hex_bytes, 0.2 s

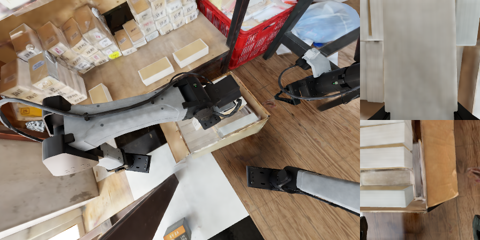R 336 421 224, -26 92 30, 91 13 39, 98. L 46 461 159, 20 96 18, 46 7 -88, 40. Camera 567, -14 94 30, 99 15 0

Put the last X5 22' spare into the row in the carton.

7F58067F580B7F980C00A7FF7FF80580980C80FD8D
